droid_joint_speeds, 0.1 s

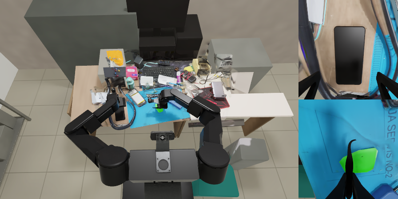R joints -58 16 74 -67 -54 42 72, 467 -27 56, -1 16 -99, 100 0 -1, 9. L joints 50 -45 -67 94 69 54 -72, 468 287 87, 17 2 -99, 17 -99 0, 88. Camera -116 45 1207, 49 1 -87, -2 -100 -2

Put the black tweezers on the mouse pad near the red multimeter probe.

[0.00, 0.00, 0.00, 0.00, 0.01, 0.00, -0.01, 1.00, 0.00, 0.00, 0.00, 0.00, 0.00, 0.00, 0.00, 0.12]
